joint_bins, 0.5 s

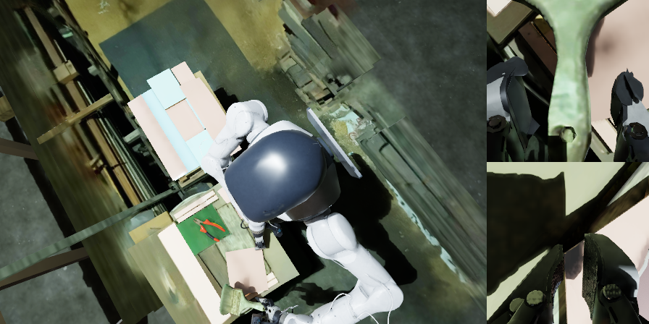R joints -41 -90 -15 -80 -119 -22 30, 235 250 25, 28 69 -66, 25 62 75, 13. L joints 118 -25 -114 -103 33 -38 -33, 380 420 186, 53 -41 -74, -64 -77 -3, 55. Camera 175 -4 1297, -9 -14 -99, -84 55 0

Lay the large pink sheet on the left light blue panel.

133 158 125 86 107 159 132 0 128 128 128 128 128 128 128 30
